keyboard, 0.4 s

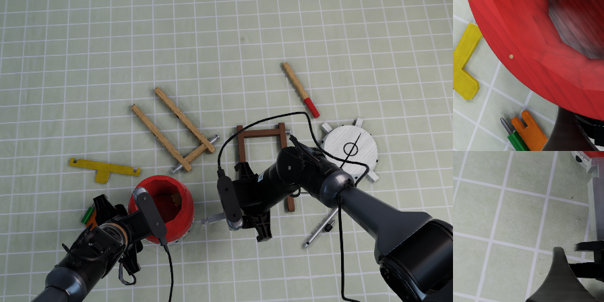R 12 1026 282, -47 87 -13, -28 0 96, 36. L -186 1024 258, 0 92 38, 43 34 -84, 39. Camera 1074, 0 93 37, 100 0 0

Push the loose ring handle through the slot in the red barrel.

R> x36 L> r3 w1 x39
